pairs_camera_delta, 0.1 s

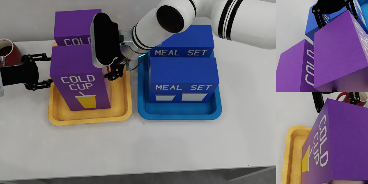R -79 -72 675, -44 18 88, -7 -98 16, 50. L -236 -59 674, 64 -19 75, 7 98 18, 51. Camera 772, 0 -42 -91

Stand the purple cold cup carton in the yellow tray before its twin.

R: position x=+27 y=-2 z=-12 rotation rx=+0.0 ry=+0.0 rz=-0.1 grip=+12 | L: position x=-27 y=+3 z=-13 rotation rx=+0.0 ry=-0.1 rz=+0.1 grip=+11
